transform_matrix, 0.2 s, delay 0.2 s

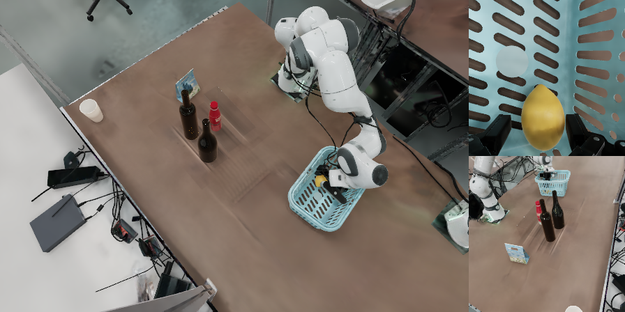R 292 476 27, -2 -34 -94, 16 -93 34, 65. Camera 867 509 1268, -26 -29 -92, -74 67 0
matrix: 0.987 0.159 -0.016 0.292 0.144 -0.928 -0.345 0.476 -0.069 0.338 -0.939 0.027; gripper: 0.065

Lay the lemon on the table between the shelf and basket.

matrix: 0.987 0.157 -0.016 0.293 0.142 -0.928 -0.344 0.476 -0.069 0.338 -0.939 0.028; gripper: 0.023
